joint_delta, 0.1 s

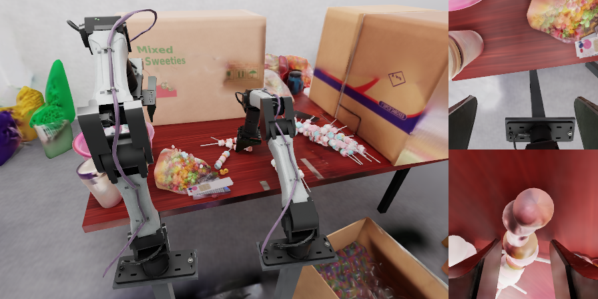R joints 2 149 135 -75 -6 105, 509 -115 16, 1 11 -99, -98 21 1, 43. L joints 11 85 110 -88 5 11, 272 232 309, 47 0 -89, -2 -100 -1, 87. Camera -377 59 637, 81 -10 -58, -12 -99 0

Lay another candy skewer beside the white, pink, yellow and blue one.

R502499491511506497501
